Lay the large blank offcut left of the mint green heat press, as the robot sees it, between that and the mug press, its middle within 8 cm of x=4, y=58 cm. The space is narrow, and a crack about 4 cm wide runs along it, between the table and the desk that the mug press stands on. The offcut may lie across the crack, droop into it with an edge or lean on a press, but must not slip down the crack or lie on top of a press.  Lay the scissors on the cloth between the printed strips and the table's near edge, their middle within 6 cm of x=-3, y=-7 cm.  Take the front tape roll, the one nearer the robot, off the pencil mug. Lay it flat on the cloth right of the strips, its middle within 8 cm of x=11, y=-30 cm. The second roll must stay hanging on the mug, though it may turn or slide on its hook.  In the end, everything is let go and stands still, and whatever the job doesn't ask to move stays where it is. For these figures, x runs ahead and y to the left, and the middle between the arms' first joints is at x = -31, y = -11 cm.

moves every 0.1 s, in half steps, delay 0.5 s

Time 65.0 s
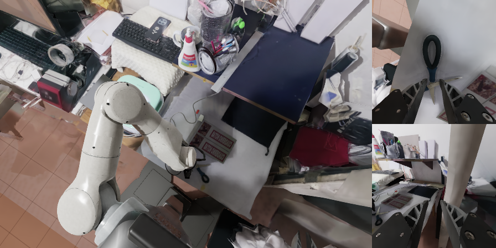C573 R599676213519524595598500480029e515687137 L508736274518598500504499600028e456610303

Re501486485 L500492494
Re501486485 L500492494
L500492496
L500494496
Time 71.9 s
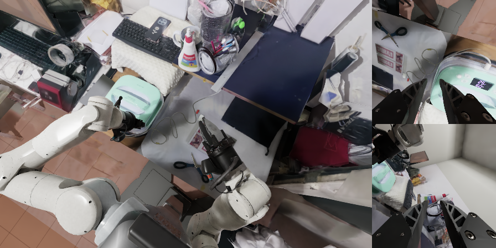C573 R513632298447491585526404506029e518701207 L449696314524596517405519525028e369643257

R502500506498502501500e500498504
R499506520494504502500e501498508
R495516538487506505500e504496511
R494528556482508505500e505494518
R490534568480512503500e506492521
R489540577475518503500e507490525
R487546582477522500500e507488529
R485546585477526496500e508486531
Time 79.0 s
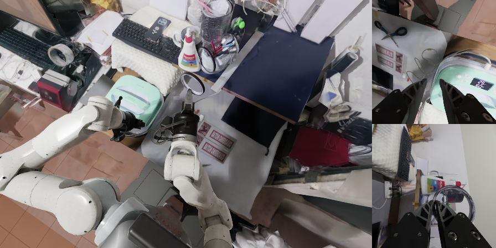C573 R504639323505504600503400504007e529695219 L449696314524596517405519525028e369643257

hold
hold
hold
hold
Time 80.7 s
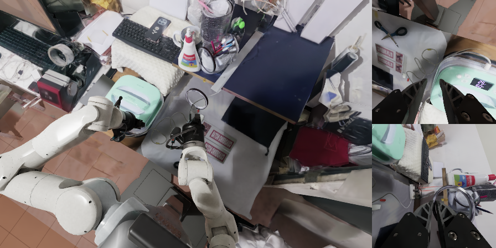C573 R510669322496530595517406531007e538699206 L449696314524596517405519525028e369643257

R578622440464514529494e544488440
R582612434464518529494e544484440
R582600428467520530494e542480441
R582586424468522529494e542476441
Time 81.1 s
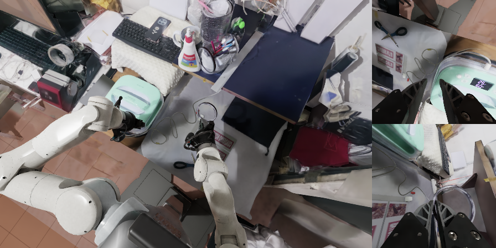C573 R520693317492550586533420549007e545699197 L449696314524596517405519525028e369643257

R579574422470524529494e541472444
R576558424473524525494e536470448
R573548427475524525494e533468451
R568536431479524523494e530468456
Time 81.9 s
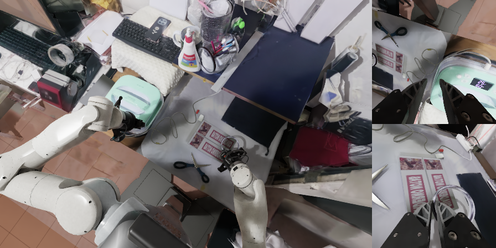C573 R551732287480579558575475561007e563690173 L449696314524596517405519525028e369643257

R535504469491514510494e514478482
R524502480494510507494e510484488
R517500487497506503494e505492492
R509500495e500498496
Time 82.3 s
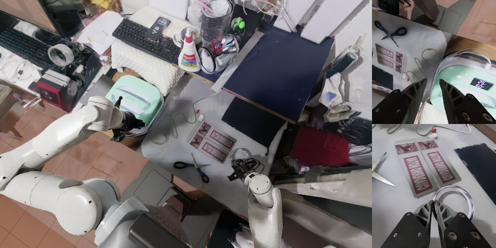C573 R560736276476583551584491553007e568684166 L449696314524596517405519525028e369643257

hold
hold
hold
hold
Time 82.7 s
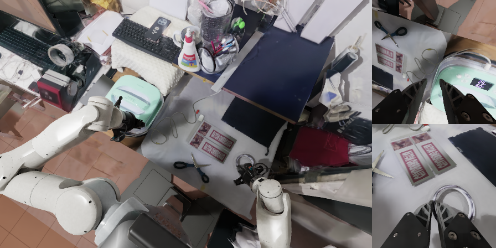C573 R566737270475584548588500547007e570680163 L449696314524596517405519525028e369643257

hold
R500502500
R500506500
R498508501
R498508501
R498508501
R498510501
R498510501
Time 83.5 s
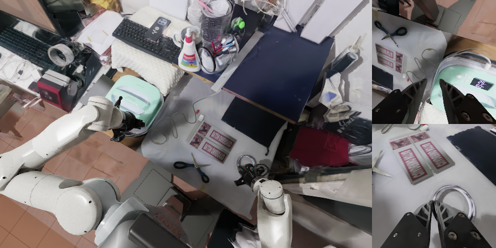C573 R567737270475584549589500546007e570680162 L449696314524596517405519525028e369643257

R497508499
R498504501
hold
hold
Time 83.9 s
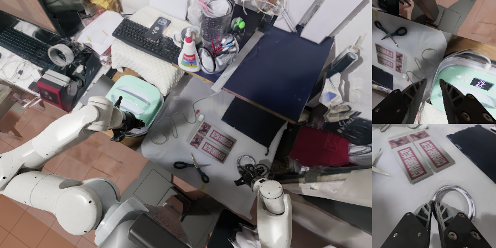C573 R567738270475584549589500546007e570680162 L449696314524596517405519525028e369643257

hold
hold
R498500501500500500516
R500500500500500500516
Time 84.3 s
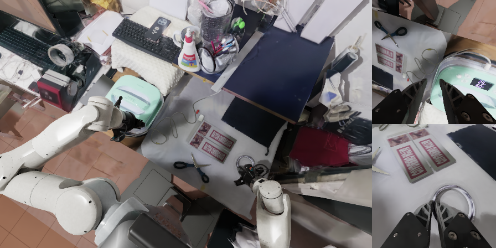C573 R567739270475584549589500546007e570681162 L449696314524596517405519525028e369643257

R500500500500500500512
hold
hold
hold
hold
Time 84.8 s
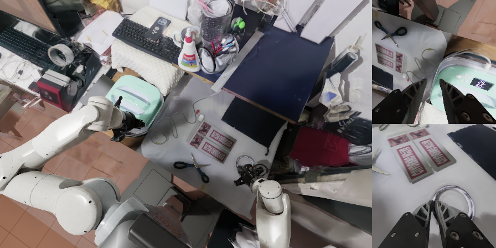C573 R567739270475584549589500546019e570681162 L449696314524596517405519525028e369643257

R500488500500500500518
R500476500500500500518
R500466500500500500510
R502466499
R501468502
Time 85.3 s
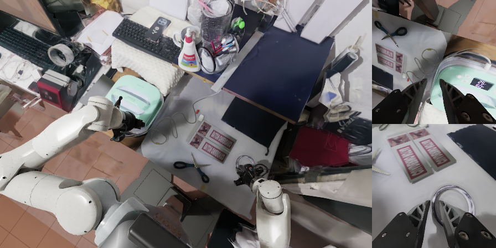C573 R567739270475584549589500546021e570681162 L449696314524596517405519525028e369643257

R501478502
R500476500500500500540
R501472497500500500540
R502466499502498499530
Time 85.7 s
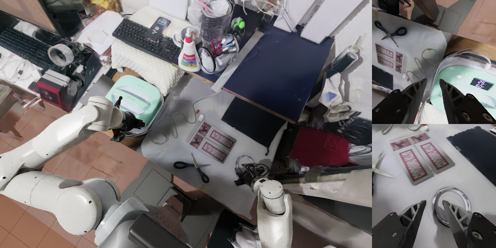C573 R567734270475584548589500546038e571680162 L449696314524596517405519525028e369643257

R500468500500500500512
R500468500
R500478500
R502490499
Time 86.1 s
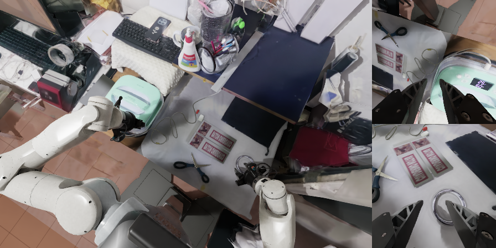C573 R567730270475584548589500546071e572678162 L449696314524596517405519525028e369643257

Re508490499
Re508490499
hold
hold
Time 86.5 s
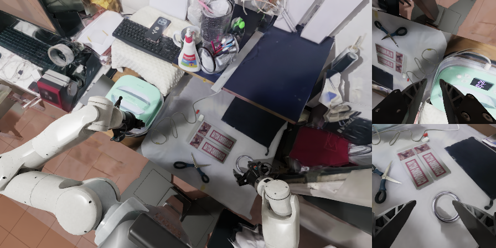C573 R567724270475584549589500545082e574677162 L449696314524596517405519525028e369643257

hold
hold
hold
hold
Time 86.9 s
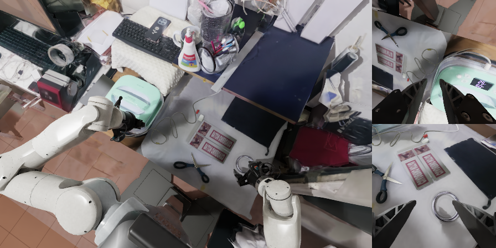C573 R567724270475584548589500545082e574676162 L449696314524596517405519525028e369643257

hold
hold
hold
hold
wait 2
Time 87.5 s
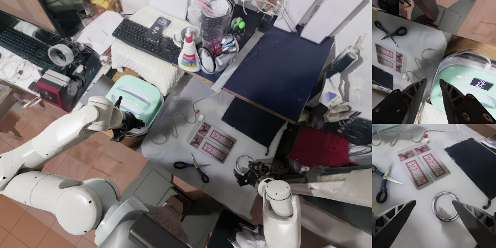C573 R567724270475584548589500545082e574675162 L449696314524596517405519525028e369643257

hold
hold
hold
hold
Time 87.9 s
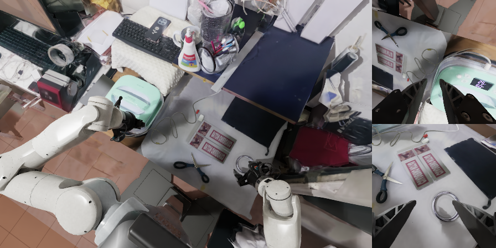C573 R567724270475584548589500545082e575675162 L449696314524596517405519525028e369643257

done
